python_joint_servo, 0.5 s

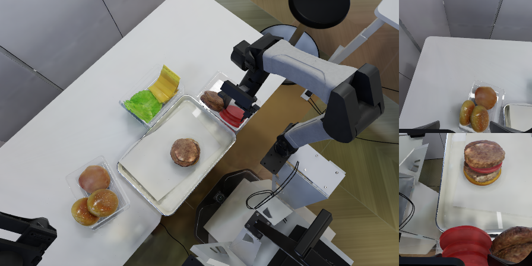R joints -13 86 58 -77 -42 -105, 213 -256 66, -3 69 -72, 100 -2 -7, 67. L joints 1 84 106 -65 0 -1, 347 300 297, 72 2 -69, 3 -100 0, 74. Camera 153 5 765, 15 -18 -97, -77 -64 0
right.servo_j([-0.224, 1.500, 1.016, -1.339, -0.734, -1.835])
right.gripper.move(0.067)
left.servo_j([0.015, 1.475, 1.852, -1.136, -0.008, -0.011])
left.gripper.move(0.074)

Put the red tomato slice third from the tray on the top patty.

right.servo_j([-0.224, 1.513, 1.016, -1.335, -0.735, -1.835])
right.gripper.move(0.074)
